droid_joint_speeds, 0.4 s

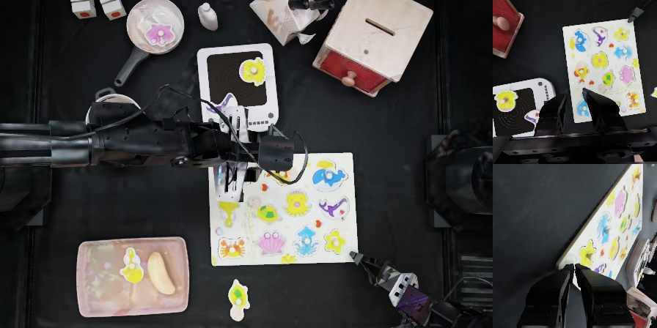R joints 66 12 50 -62 56 60, -152 -228 24, 39 63 -67, 36 57 74, 0. L joints 6 16 18 -13 24 21, 35 -30 85, -2 -54 -84, -100 5 0, 25. Camera -12 3 677, 7 -2 -100, 1 -100 2

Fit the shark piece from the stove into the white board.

[0.00, -0.01, 0.00, 0.00, 0.00, -0.01, 1.00, 0.40, -0.31, 0.45, -0.21, -0.15, 0.25, 0.54]
